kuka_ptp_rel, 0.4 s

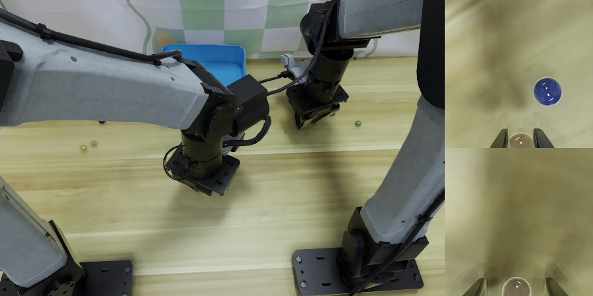R joints 4 104 61 -48 0 -15, 302 -209 18, -1 0 -100, 32 -95 0, 30. L joints -55 95 54 -49 0 -25, 152 12 30, -1 1 -100, -50 -86 0, 13. Camera -87 6 548, 53 -5 -85, -6 -100 2

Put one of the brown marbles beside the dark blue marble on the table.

R: PTP_REL {A1 -0.11, A2 -0.02, A3 -0.09, A4 -0.02, A5 -0.23, A6 -0.27}
L: PTP_REL {A1 0.01, A2 1.21, A3 -1.31, A4 2.54, A5 0.00, A6 0.01}
L: GRIP(9.6)
